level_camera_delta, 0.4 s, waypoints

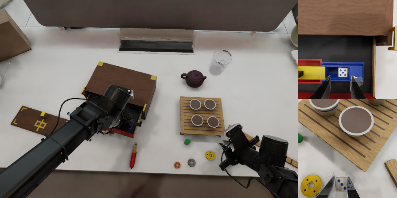R 280 707 158, -37 75 55, 83 0 56, 17. L -97 637 236, 11 93 36, 96 0 -29, 26. Camera 750, 0 90 44, 100 0 0

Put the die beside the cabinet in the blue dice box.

R370428529501471500483 L443479490500500500499
